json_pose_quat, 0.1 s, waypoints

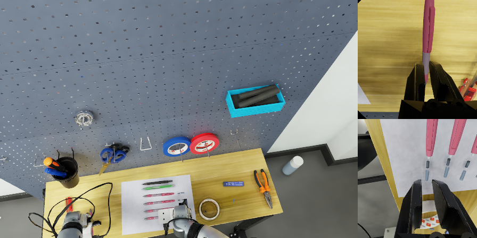R 252 -73 27, 15 -8 -99, 99 6 14, 14. L 240 296 16, 11 2 -99, -16 99 1, 8. Camera 73 -33 1132, 49 -3 -87, -5 -100 1
{"right": {"position": [0.252, -0.073, 0.027], "rotation": [0.082, 0.684, 0.725, 0.019], "gripper": 0.014}, "left": {"position": [0.240, 0.296, 0.016], "rotation": [0.056, -0.080, 0.995, 0.007], "gripper": 0.008}}

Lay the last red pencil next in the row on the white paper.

{"right": {"position": [0.253, -0.083, 0.050], "rotation": [0.067, 0.662, 0.746, 0.027]}, "left": {"position": [0.239, 0.294, 0.040], "rotation": [0.055, -0.083, 0.995, 0.004], "gripper": 0.000}}
